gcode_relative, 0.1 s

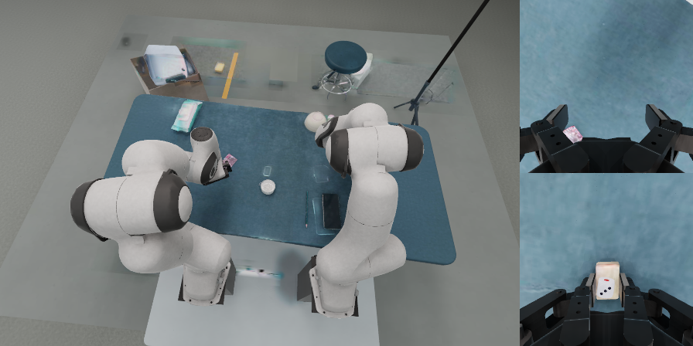R 522 -288 25, 0 0 -100, 18 -98 0, 25. L 324 253 105, 0 0 -100, -47 88 0, 85. Camera -185 33 1168, 46 3 -89, 8 -100 1

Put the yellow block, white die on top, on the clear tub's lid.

T1 G91 G1 X-0.3 Y-0.9 Z4.6 A0.0 B0.0 C0.0 S0.4
T2 G91 G1 X-0.5 Y0.1 Z-0.6 A0.0 B0.0 C0.0 S84.5
